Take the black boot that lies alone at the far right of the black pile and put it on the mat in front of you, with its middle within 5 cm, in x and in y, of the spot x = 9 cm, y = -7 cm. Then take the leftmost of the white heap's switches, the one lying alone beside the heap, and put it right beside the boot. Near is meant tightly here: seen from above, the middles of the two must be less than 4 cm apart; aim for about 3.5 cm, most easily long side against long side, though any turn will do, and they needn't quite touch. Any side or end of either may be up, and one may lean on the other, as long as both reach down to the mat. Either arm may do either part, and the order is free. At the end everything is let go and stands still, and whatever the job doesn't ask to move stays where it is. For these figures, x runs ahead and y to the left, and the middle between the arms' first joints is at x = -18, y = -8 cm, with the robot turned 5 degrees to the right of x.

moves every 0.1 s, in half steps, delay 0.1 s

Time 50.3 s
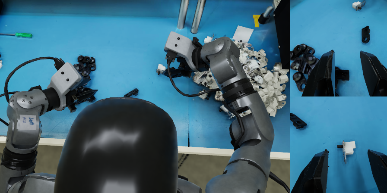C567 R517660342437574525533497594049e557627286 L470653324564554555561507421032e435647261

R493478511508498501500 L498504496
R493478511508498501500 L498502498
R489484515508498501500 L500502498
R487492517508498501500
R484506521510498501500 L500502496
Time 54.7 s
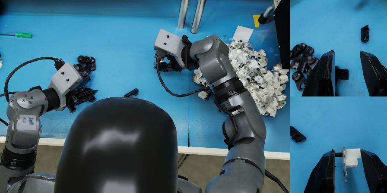C567 R511658344437572529532491594032e553628288 L470653324564554554561507421032e434646261

hold
hold
R495498486500504500490
R494502472500508500490
R485506437500518500490
R479510411498524500490
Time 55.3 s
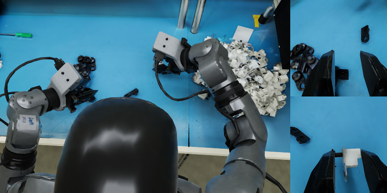C567 R510659340438572531536491593032e554631285 L470653324564554554561507421032e434646261

R472510400498528500490
R471510406500528500490
R470516426500524498490
R474522446500522498490
R484524475500516496490
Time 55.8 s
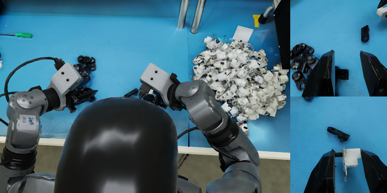C567 R503661322442572539551494586032e553641276 L470653324564554554561507421032e434646261

R489526487500512496490
R498518498500506494490
R500514496
R502510496
R502510498
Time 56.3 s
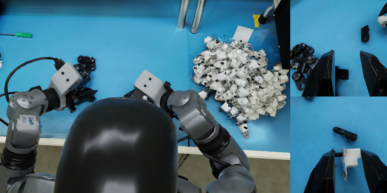C567 R500663320445572542555493583032e549644274 L470653324564555554561507421032e434646261

R502510498
R502508498
R502508498
R502508498
R502508498
R502508498
R502508498
R502508498
R500506498
R500504498
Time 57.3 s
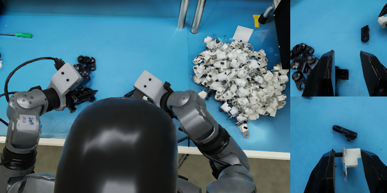C567 R501664320446573542556493583032e549644274 L470653324564555554561507421032e434646261

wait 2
R498506498
R496510500500498502490
R492518503500494502490
R486522503498490502490
R486524503498492500490
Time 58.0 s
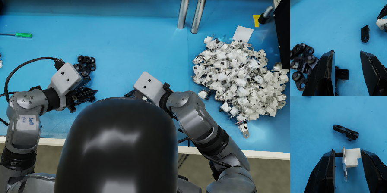C567 R500666320445573542555493583032e549645273 L470653324564555554561507421032e434646261

R488524503
R488518503
R490514503
R492508503
R494506502
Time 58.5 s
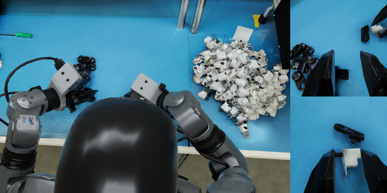C567 R498670321445573540552494585032e549645273 L470653324564555554561507421032e434646261

R496504500
R498504498
R500504498500500500514
R500502498500500500510
R500502498498500500508
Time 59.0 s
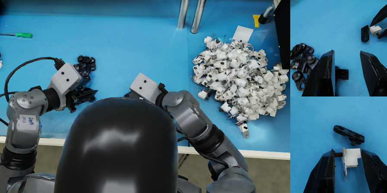C567 R498671321444573540552493585042e549645273 L470653324564555554561507421032e434646261

hold
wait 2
R502480496502496504500
R506462494502492506500
R529426482507482514500
R548404472509476519500
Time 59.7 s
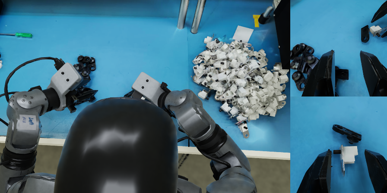C567 R500667321443572539550493586042e551644272 L470653324564555554561507421032e434646261

R554418470509478517500
R538438471507482518500
R519468483503488512500
R506482494502494506500
R498492498
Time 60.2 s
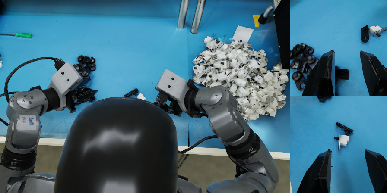C567 R509655316432564535540493591042e562640269 L470653324564555554561507421032e434646261

hold
hold
hold
hold
hold
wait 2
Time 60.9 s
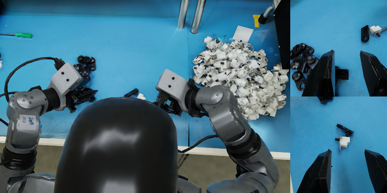C567 R509654316432564535540493591042e562640269 L470653324564555554561507421032e434646261

hold
hold
hold
hold
hold
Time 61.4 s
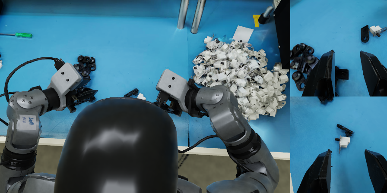C567 R509654316431564535540493591042e562640269 L470653324564555554561507421032e434646261

hold
hold
hold
hold
hold
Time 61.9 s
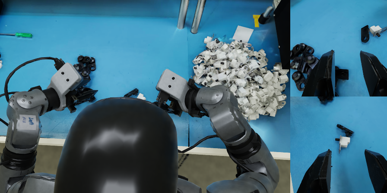C567 R509654316431564535540493591042e562640269 L470653324564555554561507421032e434646261

done
